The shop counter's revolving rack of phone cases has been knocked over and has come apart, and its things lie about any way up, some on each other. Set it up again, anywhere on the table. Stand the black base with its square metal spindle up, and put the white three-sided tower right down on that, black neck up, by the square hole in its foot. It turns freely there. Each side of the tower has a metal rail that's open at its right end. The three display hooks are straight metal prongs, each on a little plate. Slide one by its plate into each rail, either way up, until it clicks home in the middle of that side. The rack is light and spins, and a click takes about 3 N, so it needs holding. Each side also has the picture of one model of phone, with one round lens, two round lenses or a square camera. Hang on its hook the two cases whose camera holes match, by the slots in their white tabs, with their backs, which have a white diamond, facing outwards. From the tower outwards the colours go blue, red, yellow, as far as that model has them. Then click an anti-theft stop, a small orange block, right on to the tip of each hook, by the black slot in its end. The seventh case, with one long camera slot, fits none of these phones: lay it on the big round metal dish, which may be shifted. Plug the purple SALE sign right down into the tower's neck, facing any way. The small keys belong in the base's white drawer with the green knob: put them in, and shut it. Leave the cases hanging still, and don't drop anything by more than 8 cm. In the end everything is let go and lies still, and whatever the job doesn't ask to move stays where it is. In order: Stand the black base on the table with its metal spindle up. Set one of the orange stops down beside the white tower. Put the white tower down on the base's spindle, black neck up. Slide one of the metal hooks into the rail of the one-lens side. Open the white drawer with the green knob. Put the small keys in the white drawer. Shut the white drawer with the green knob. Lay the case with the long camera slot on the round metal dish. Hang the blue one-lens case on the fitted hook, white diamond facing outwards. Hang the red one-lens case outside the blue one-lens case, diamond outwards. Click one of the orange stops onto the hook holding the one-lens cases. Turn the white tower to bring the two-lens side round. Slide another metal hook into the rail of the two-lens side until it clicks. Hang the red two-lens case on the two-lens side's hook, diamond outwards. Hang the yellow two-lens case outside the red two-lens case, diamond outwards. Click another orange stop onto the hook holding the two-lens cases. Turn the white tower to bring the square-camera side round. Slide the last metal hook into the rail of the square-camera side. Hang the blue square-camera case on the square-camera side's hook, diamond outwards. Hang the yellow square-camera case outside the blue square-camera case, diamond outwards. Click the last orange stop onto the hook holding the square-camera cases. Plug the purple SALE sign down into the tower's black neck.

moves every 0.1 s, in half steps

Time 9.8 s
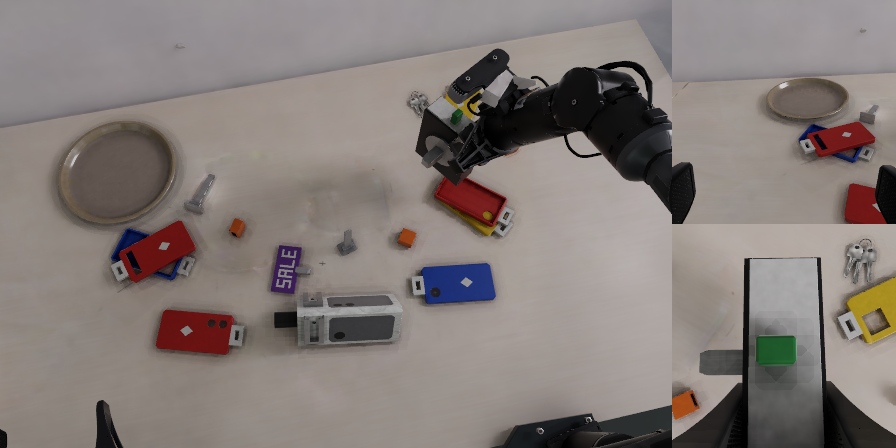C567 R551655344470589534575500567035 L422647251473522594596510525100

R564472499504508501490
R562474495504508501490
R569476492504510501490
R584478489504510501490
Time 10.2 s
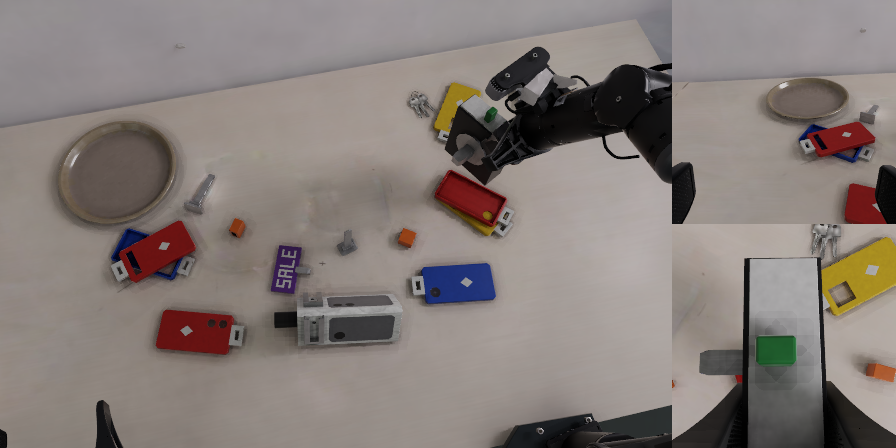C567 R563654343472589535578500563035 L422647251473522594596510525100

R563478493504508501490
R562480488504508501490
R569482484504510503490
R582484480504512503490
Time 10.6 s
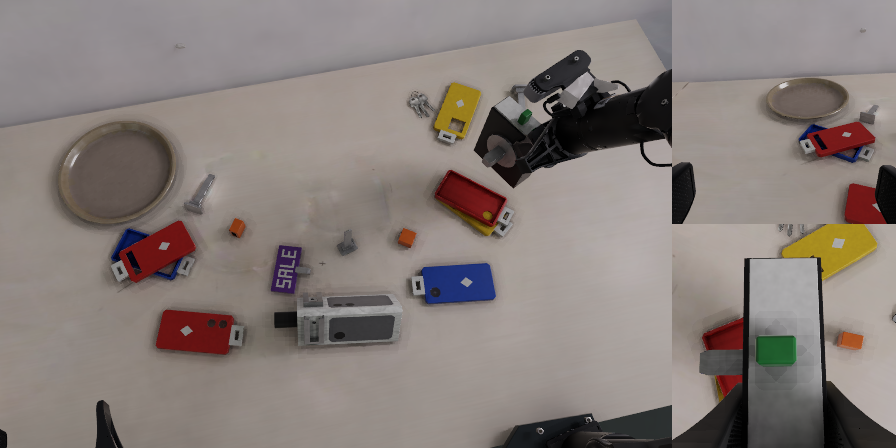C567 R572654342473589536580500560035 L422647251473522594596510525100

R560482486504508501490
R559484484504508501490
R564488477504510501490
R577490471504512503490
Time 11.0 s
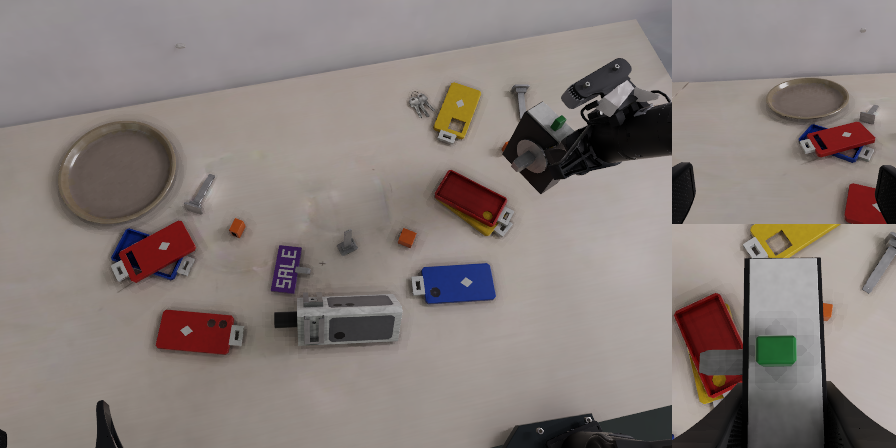C567 R585654338475589538584500554035 L422647251473522594596510525100

R557488479504508501490
R556492477506508501490
R561498472506510501490
R572504468506512501490
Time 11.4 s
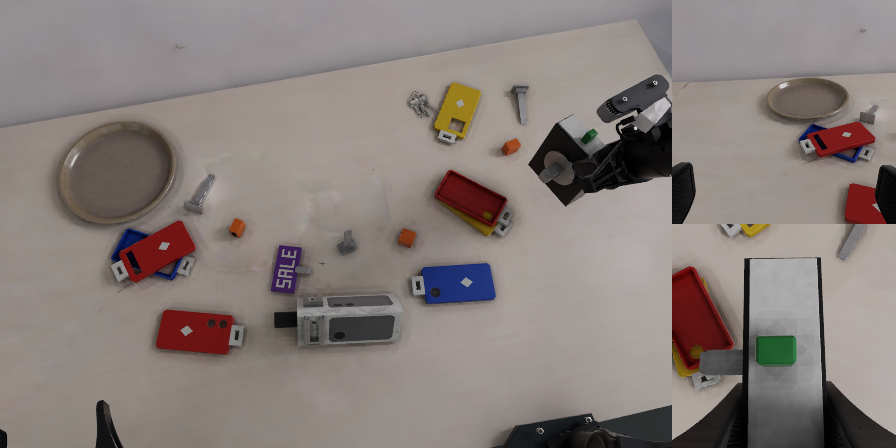C567 R595657334476589539587501550035 L422647251473522594596510525100

R555496481506510501490
R546504487508508500490
R537510489508508500490
R537516487508508500490
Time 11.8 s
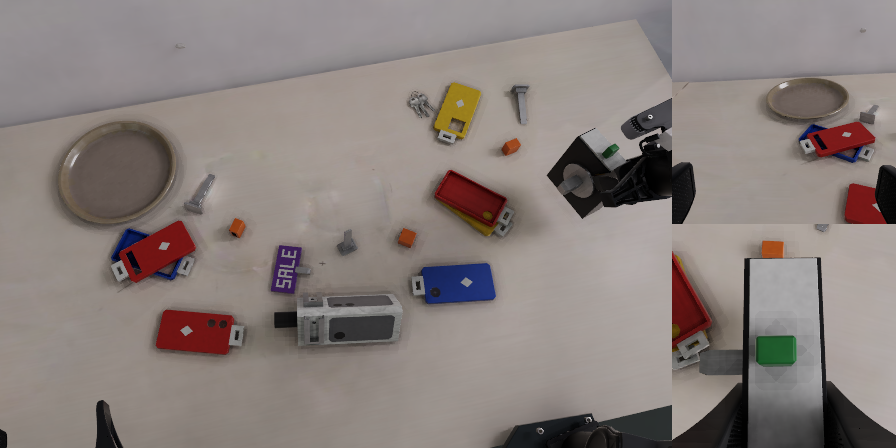C567 R601660331477588541588501547035 L422647251473522594596510525100

R533510490506506499490
R521510496506504499490
R512510500506504499490
R508514502
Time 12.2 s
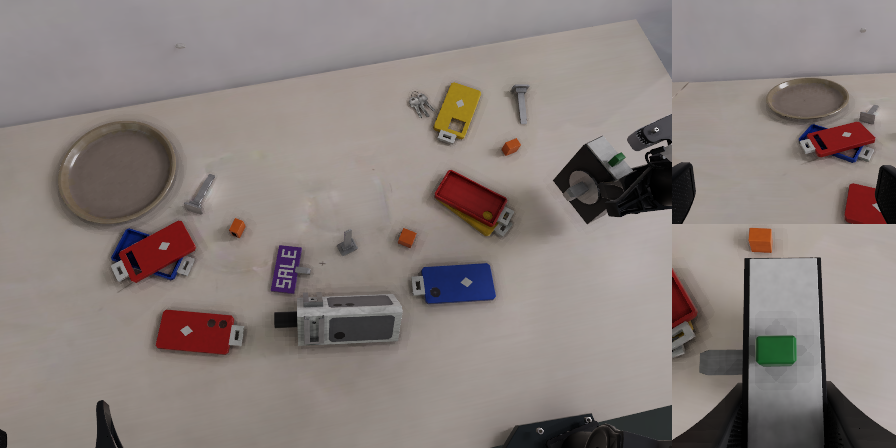C567 R605663329478588543589500546035 L422647251473522594596510525100

R506514501
R506514501
R505512503
R507512504
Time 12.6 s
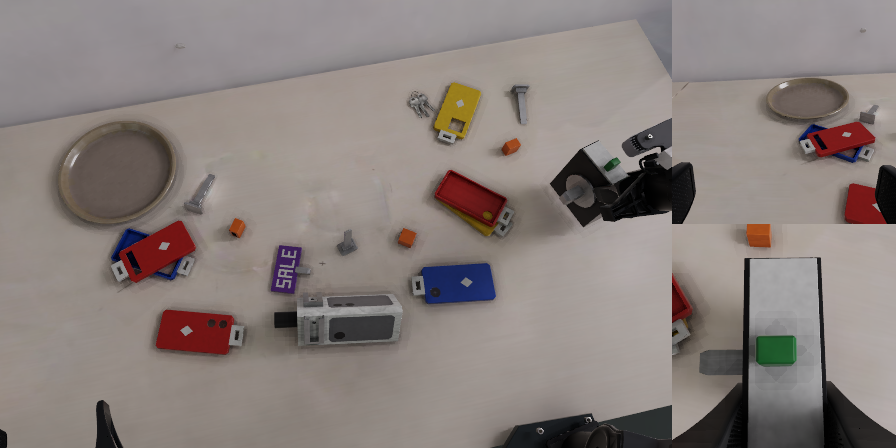C567 R605666329478587543589500545035 L422647251473522594596510525100

R508508502
R506502501
R506498501
R506496501
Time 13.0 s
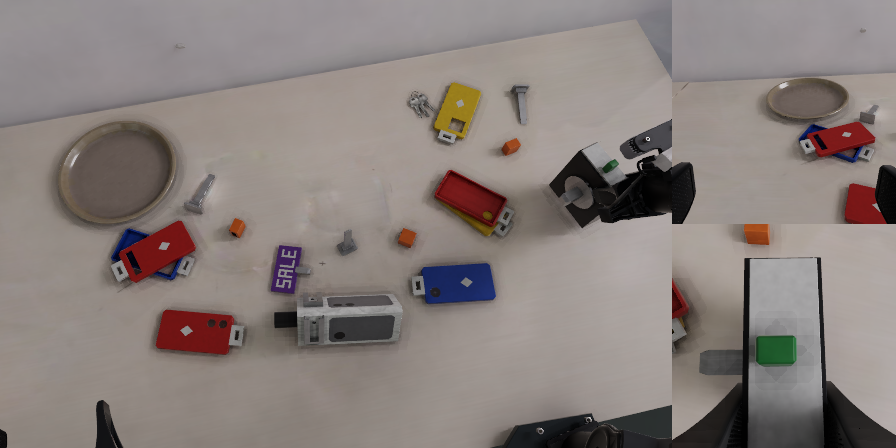C567 R605667329478587544589500545035 L422647251473522594596510525100

R504496501
R504496501
R504496501
R504496501
R502496500
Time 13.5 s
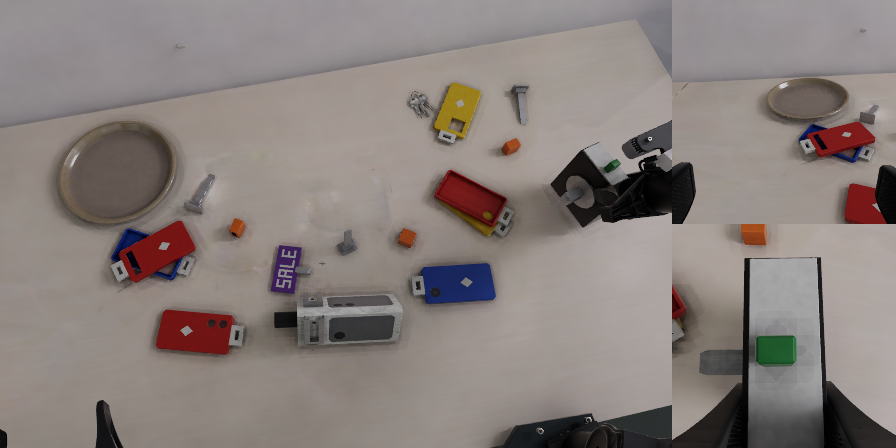C567 R605667329478587544590500544035 L422647251473522594596510525100

hold
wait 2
R500508502
R500516502498500500490
R498520502
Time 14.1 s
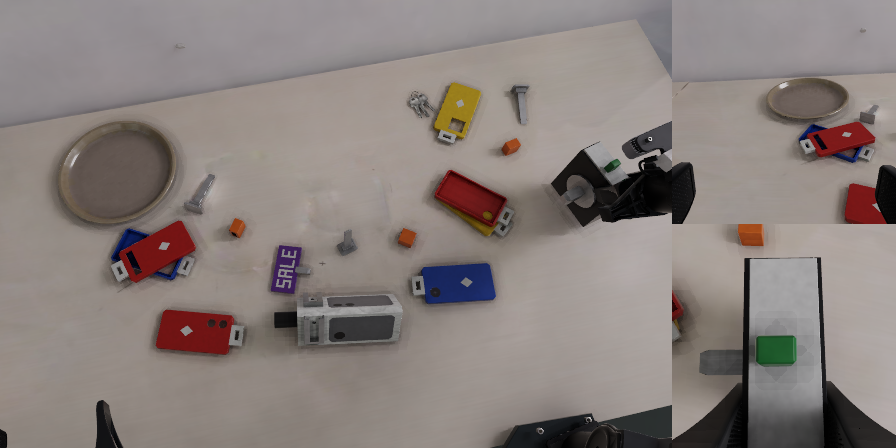C567 R606668329479587545590499544035 L422647251473522594596510525100

R498522500
R496522499
R496524499
R496524499
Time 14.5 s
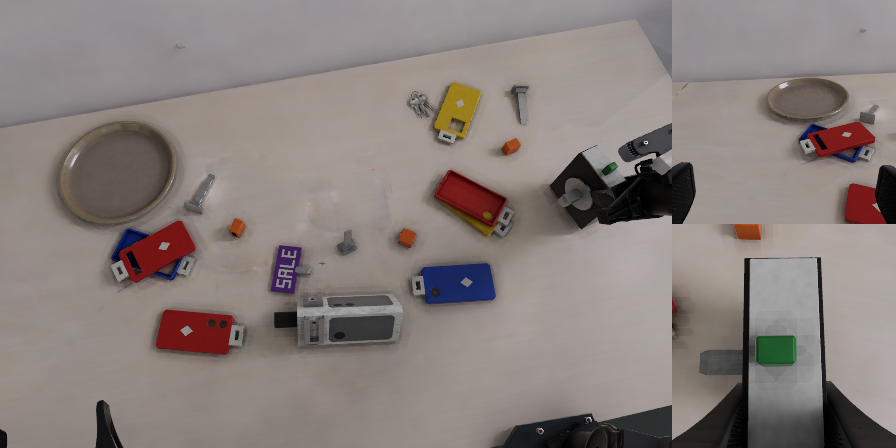C567 R606670329479587544590499544035 L422647251473522594596510525100

R496524499
R496520499
R496514499
R496510499
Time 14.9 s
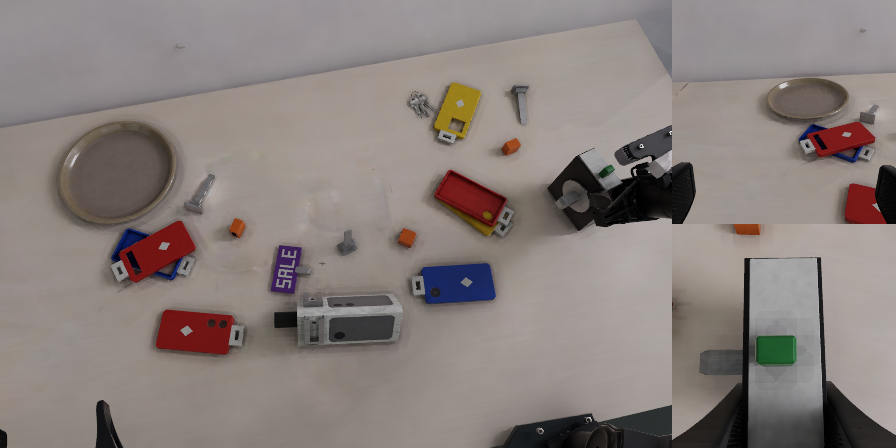C567 R606672329479587545590499544035 L422647251473522594596510525100

R496508499
R494508499
R496506499
R496504499
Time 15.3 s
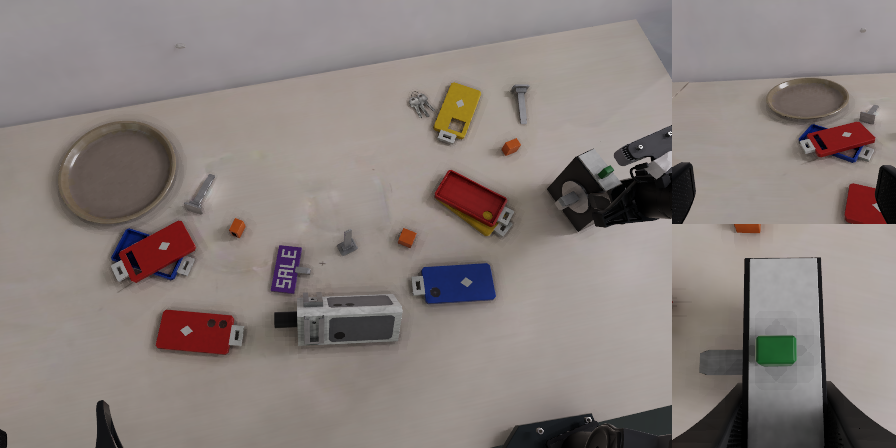C567 R606673329479587544590500544035 L422647251473522594596510525100

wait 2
R498502498500498500540
R500502498500500500540
R498502500500500500540
R498504498498500500537
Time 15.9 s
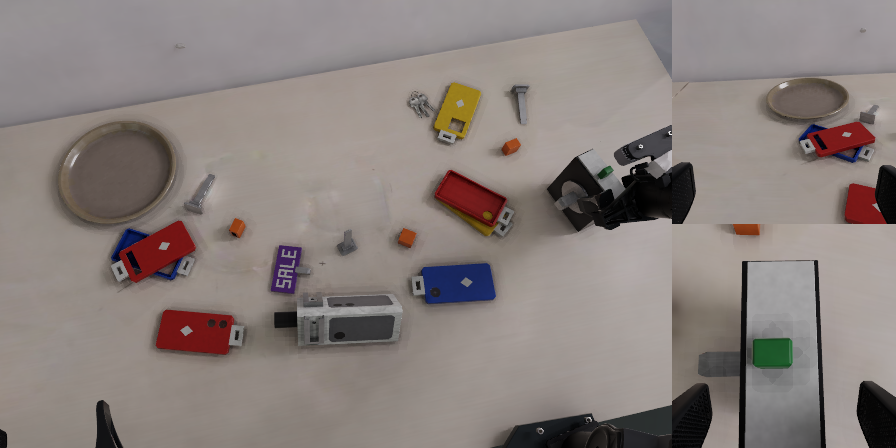C567 R606673330479587545590499544084 L422647251473522594596510525100

R498504498498500500522
R498502498498500500509
R499504496
R501502496
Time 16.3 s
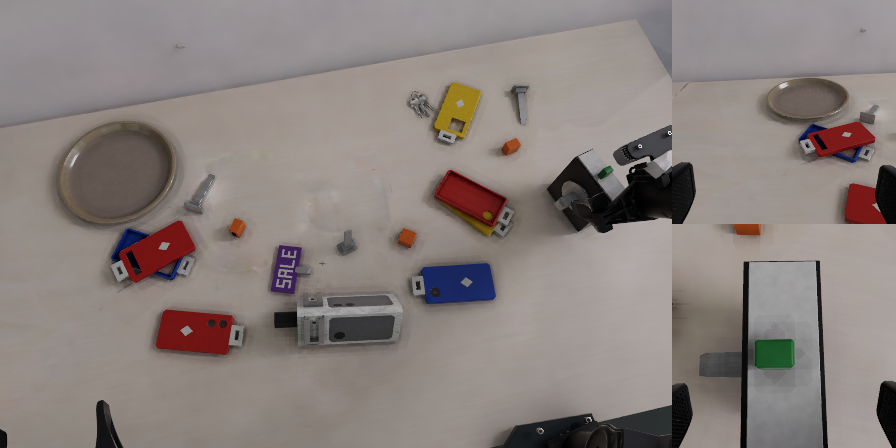C567 R606673330479587544590499544099 L422647251473522594596510525100

R500502498
R506488493
R510474490
R512456482
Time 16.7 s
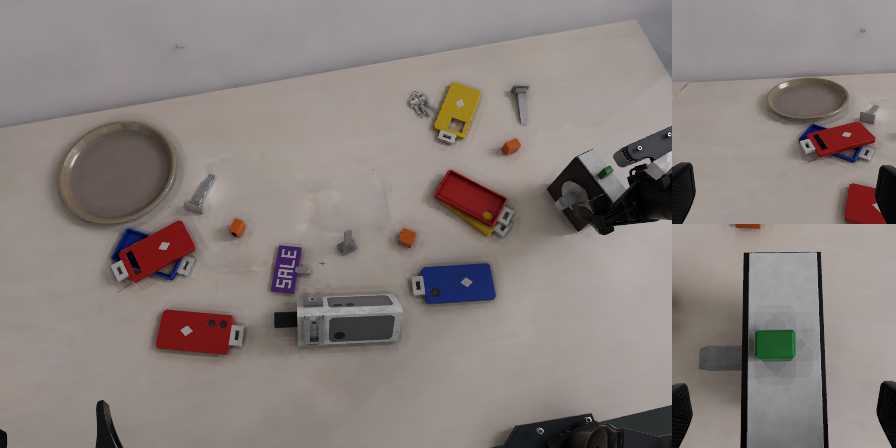C567 R606672328480588543590499544099 L422647251473522594596510525100

R515440477
R517420469
R516410462503498496500
R501398467503486486500
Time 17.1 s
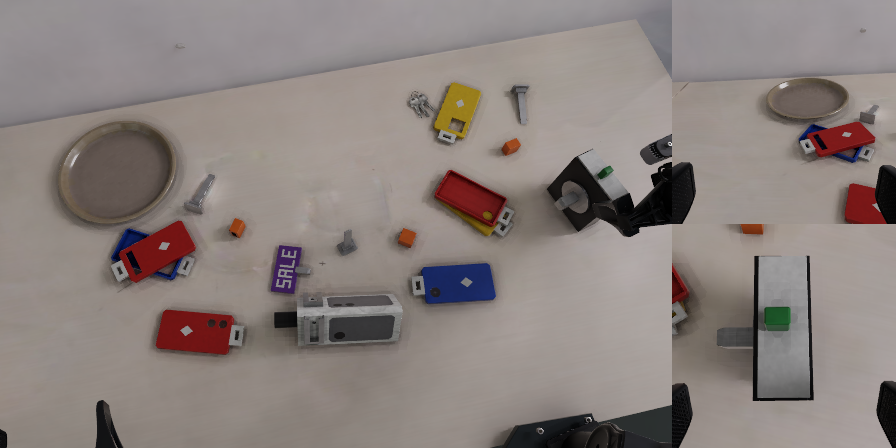C567 R608661324480588544589497545099 L422647251473522594596510525100

R485392474503476478500
R468406489502470470500
R457422499503466466500
R450444506505464466500
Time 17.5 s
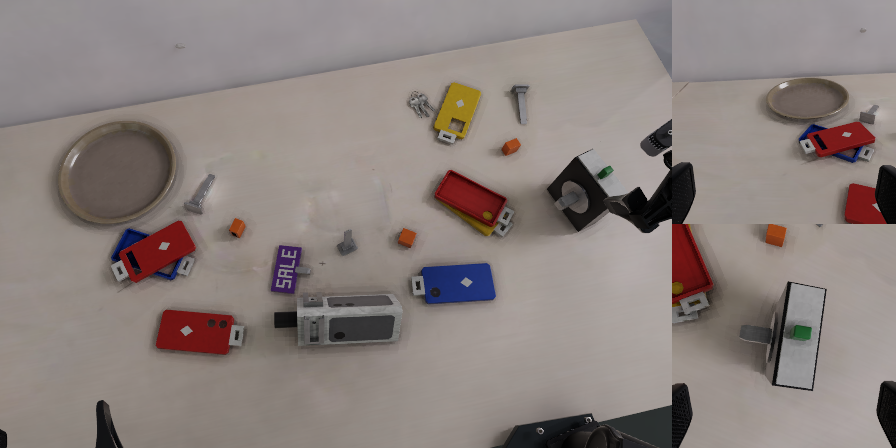C567 R603648323487590542579483560099 L422647251473522594596510525100

R449454510507464465500
R446468505507464465500
R447476501509464465500
R453490492509464465500
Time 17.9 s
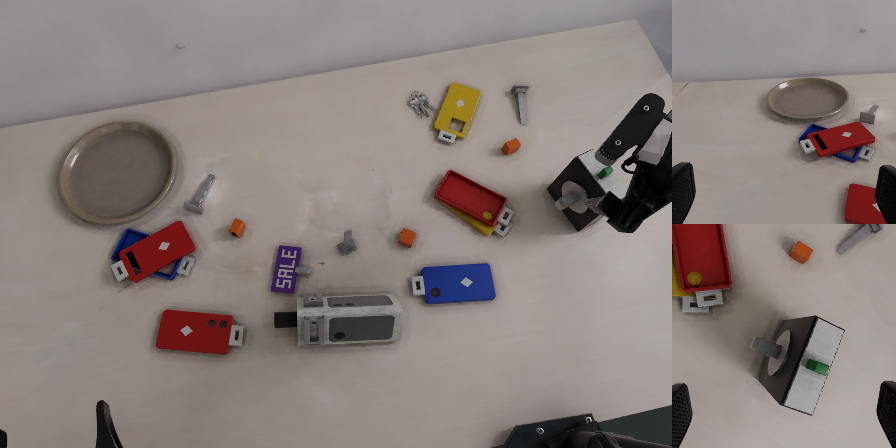C567 R595644324494591541561471573099 L422647251473522594596510525100

R457502481509464465500
R466518468505466466500
R475528462503466466500
R486536460499466465500
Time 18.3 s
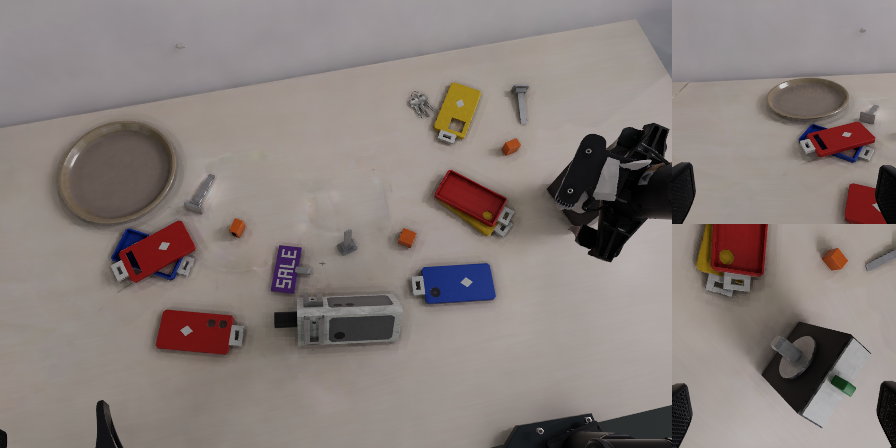C567 R587649318503591541535460585099 L422647251473522594596510525100

R496540462497466465500
R505540468493466464500
R511540476491466463500
R517536487490468461500
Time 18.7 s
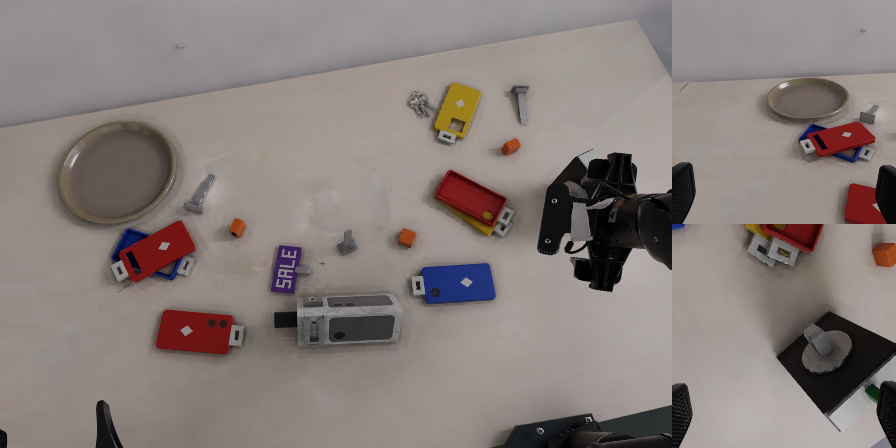C567 R587657312514592538510461592099 L422647251473522594596510525100

R519536496488468461500
R523536509484470460500
R525532519483472462500
R526528530482474459500
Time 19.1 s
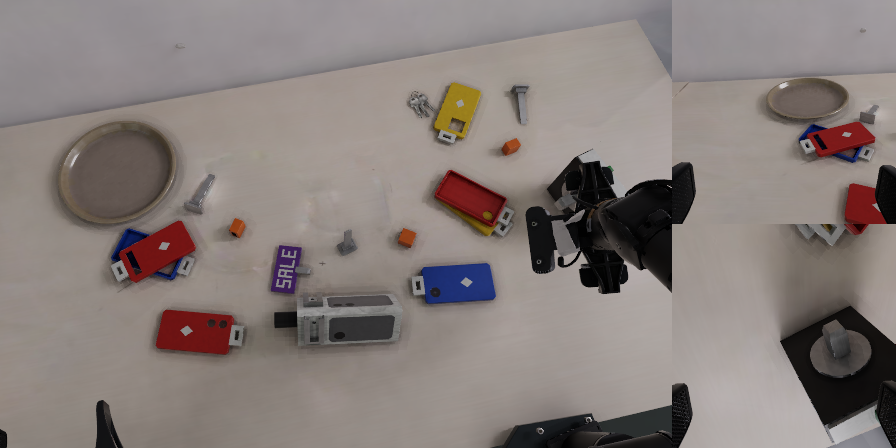C567 R589663313526591533488469594099 L422647251473522594596510525100

R529522539482476458500
R528520551482476458500
R529518555482480458500
R522508539490488469500
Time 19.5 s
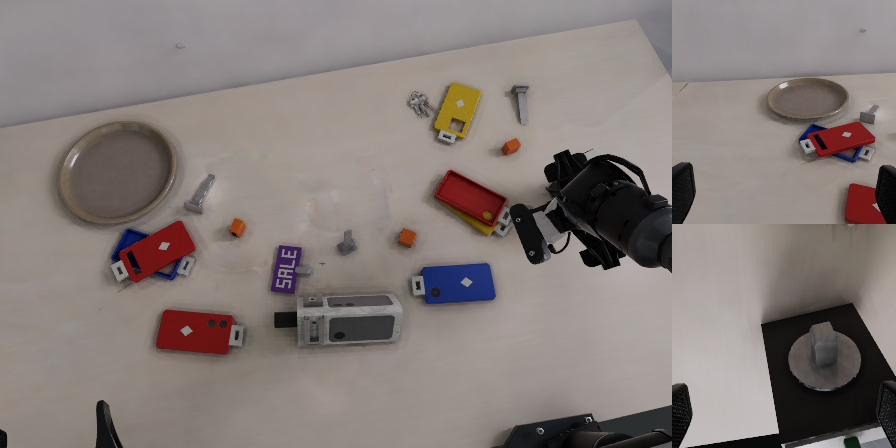C567 R592668322542586530467484593099 L422647251473522594596510525100

R519506535491490474500
R517504534493492476500
R517504536493492476500
R514500523495496483500
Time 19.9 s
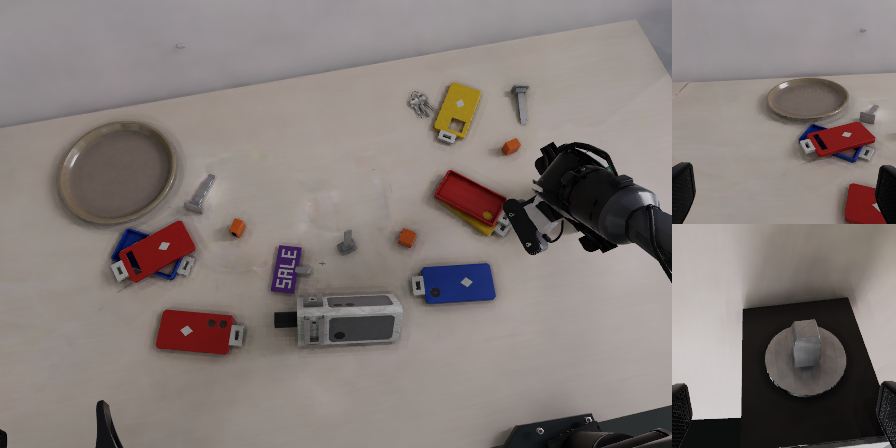C567 R594670327550582529460492591099 L422647251473522594596510525100

R512498519497498487500
R511498517499498487500
R510498519497498487500
R510498519497498487500
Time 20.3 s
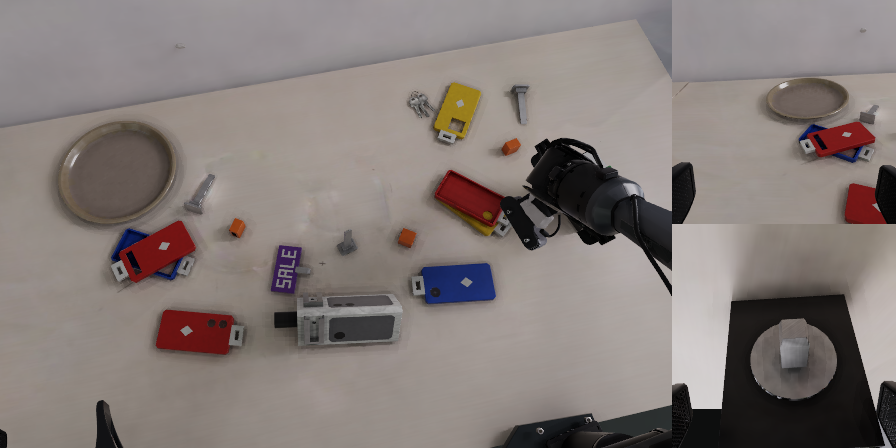C567 R594672330554579529457496590099 L422647251473522594596510525100

R510496519499498487500
R511498517499498487500
R509496516499498487500
R508494510498500491500
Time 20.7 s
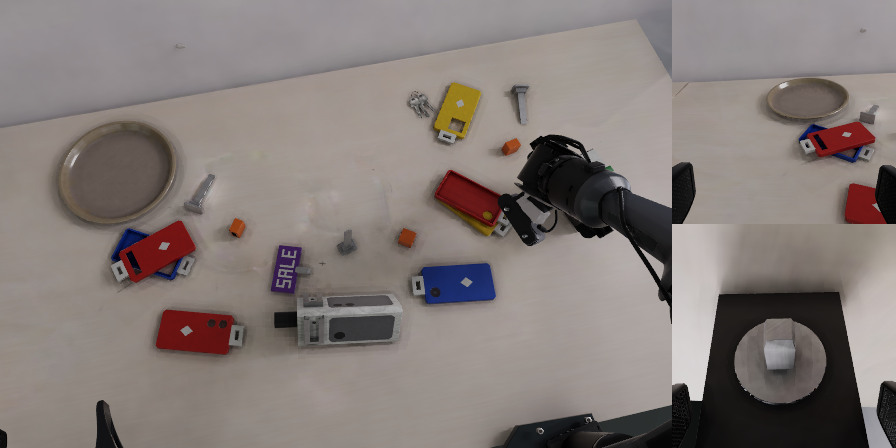C567 R595673333557577529455499589099 L422647251473522594596510525100

R507492506499502494500
R508492502
R508492500
R506492499
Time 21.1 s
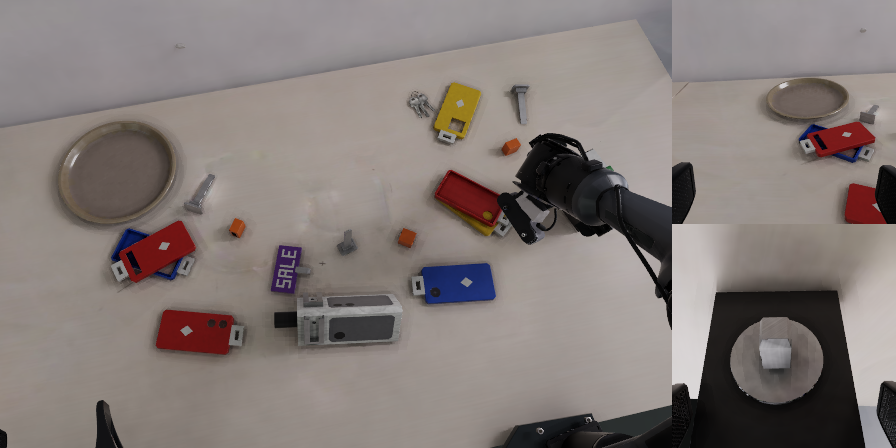C567 R595673333557577529455499589099 L422647251473522594596510525100

R506492499
R506494501
R504496501
hold
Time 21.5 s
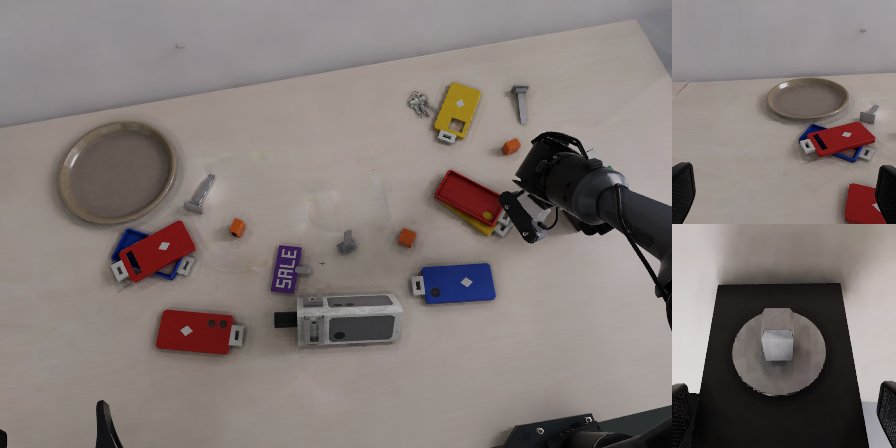C567 R595672333559576529456500590099 L422647251473522594596510525100

hold
hold
R510514502
R522526504
R523532507
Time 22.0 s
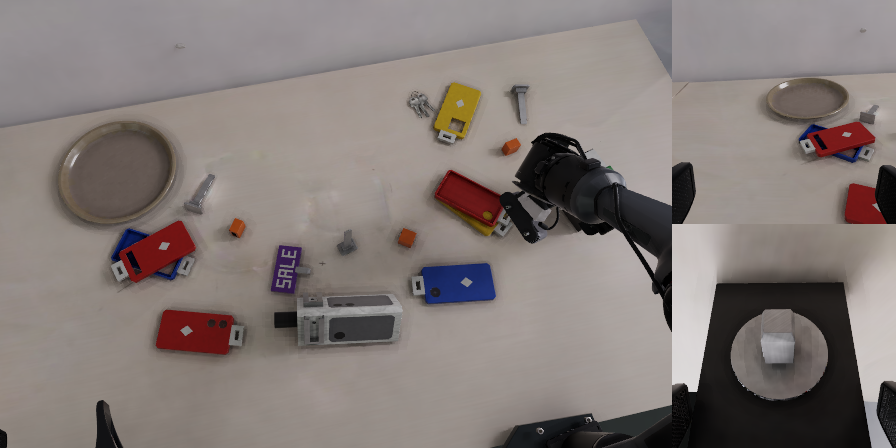C567 R597673334560575529456501590099 L422647251473522594596510525100

R523536507
R516526503
R513524505
R511522504
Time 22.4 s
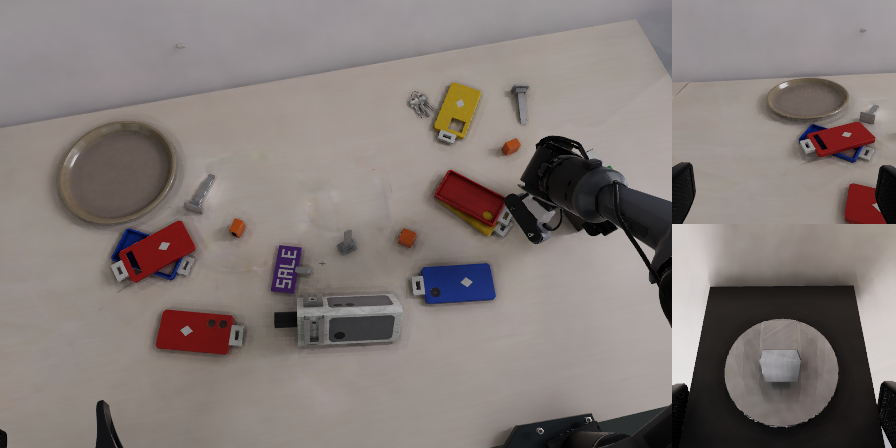C567 R600677335560575529456501590099 L422647251473522594596510525100

R512522502
R508518502
R508518502
R510520502
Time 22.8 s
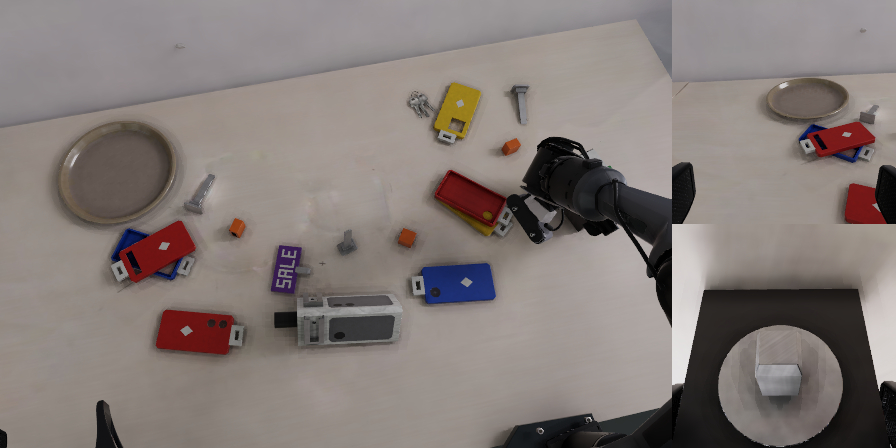C567 R601679336560575529456501590099 L422647251473522594596510525100

R512520502
R510520502
R506514499
R502512498
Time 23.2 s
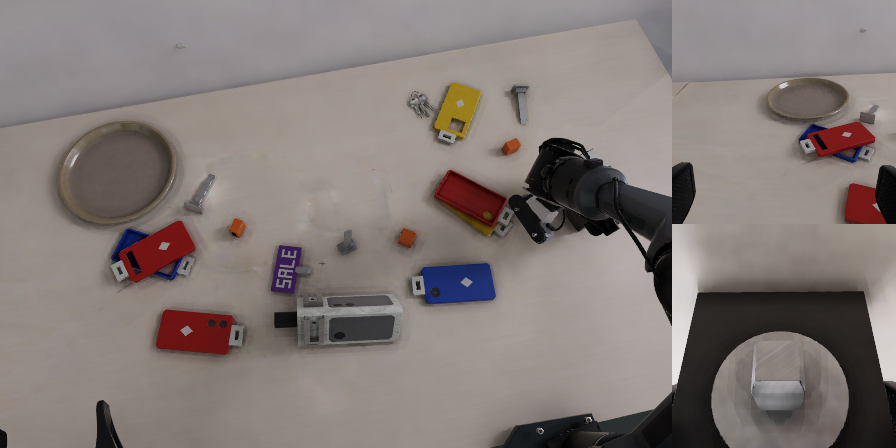C567 R602680336560575529456501590099 L422647251473522594596510525100

R500508498
R501508496
R501508496
R501508496
R500506498
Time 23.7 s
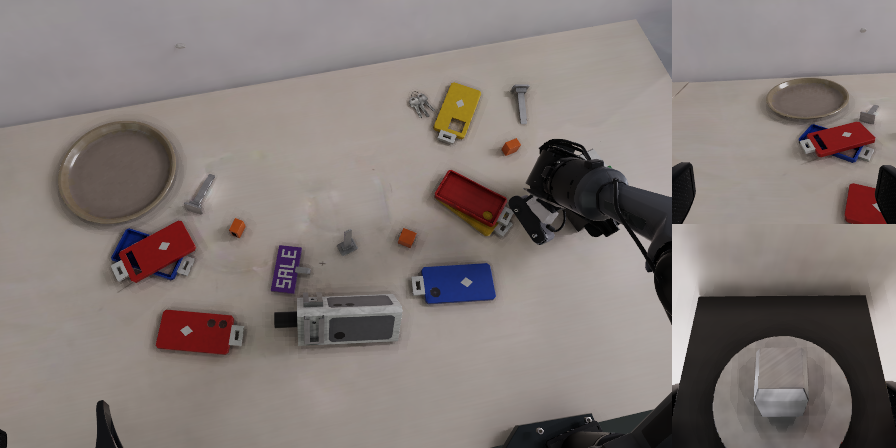C567 R602681336559575529455501590099 L422647251473522594596510525100

hold
hold
hold
hold
hold
